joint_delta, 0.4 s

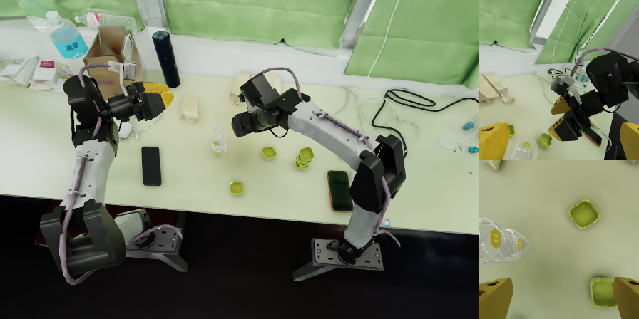R joints 46 106 95 -48 7 17, 339 12 167, 42 28 -86, 46 -89 -6, 73. L joints 18 63 45 18 78 -32, 297 233 334, 49 -87 0, -74 -42 52, 78. Camera -161 25 852, 48 1 -88, 7 -100 2

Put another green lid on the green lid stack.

R451511478436452448499 L500500500500500500501
